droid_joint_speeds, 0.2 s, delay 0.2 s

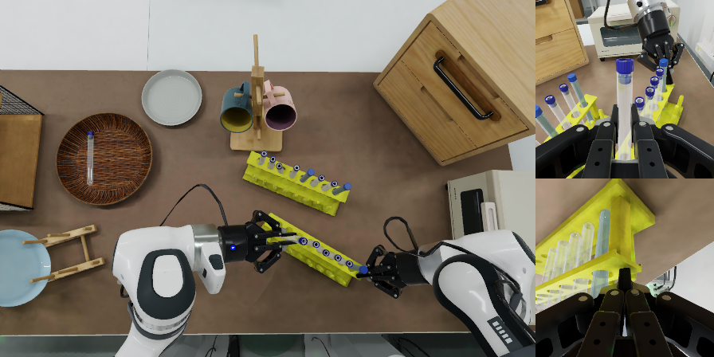R joints 1 -16 0 -150 42 111 50, 342 -224 104, -22 62 -75, -94 -33 1, 0. L joints -14 -5 -17 -135 -92 126 130, 440 -30 217, 6 -92 -40, -99 -2 -11, 15. Camera 464 36 897, 16 -3 -99, -1 -100 2

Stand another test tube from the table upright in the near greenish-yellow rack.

[0.00, 0.00, 0.00, 0.00, 0.00, 0.00, 0.00, 1.00, 0.00, 0.25, 0.01, -0.04, -0.40, -0.40, 0.23, 1.00]
